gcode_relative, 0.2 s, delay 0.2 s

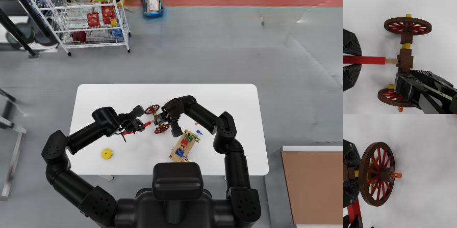R 493 95 55, 10 33 -94, -49 84 24, 21. L 467 192 61, 23 -37 -90, -85 -53 0, 14. Camera 29 1 1346, 37 1 -93, 1 -100 -1

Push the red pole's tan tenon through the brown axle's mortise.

T1 G91 G1 X0.3 Y-0.2 Z-0.8 A0.0 B0.0 C0.0 S0.0
T2 G91 G1 X3.6 Y-0.6 Z-1.9 A-1.6 B-0.5 C-1.7 S0.0
